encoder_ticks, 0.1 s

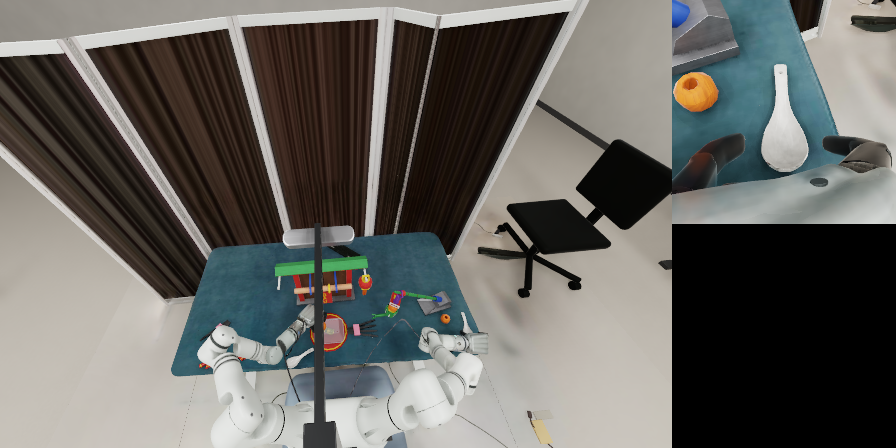R joints 17 -103 52 -58 -6 83 -21, 302 -613 45, 70 -17 -69, -22 -98 2, 62, tips 0 91 124, -9 142 139, -14 82 80, -29 82 69, -48 84 66. L joints -57 -90 -5 -92 50 49 32, 379 54 77, -24 -44 -87, 88 -48 0, 39, tips -4 93 116, 13 126 139, 14 82 76, 29 81 63, 47 85 58. Camera -106 -20 1255, 69 -2 -73, -7 -100 -4
2237,881,2638,1391,1983,2995,1803,62,0,91,124,-9,142,139,-14,82,80,-29,82,69,-48,84,66,1396,1026,1995,1003,2613,2606,2407,39,-4,93,116,13,126,139,14,82,76,29,81,63,47,85,58

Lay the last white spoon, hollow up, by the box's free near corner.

2261,856,2637,1461,1978,2958,1815,58,0,91,124,-9,142,139,-14,82,80,-29,82,69,-48,84,66,1396,1026,1995,1003,2613,2606,2407,0,-4,93,116,13,126,139,14,82,76,29,81,63,47,85,58
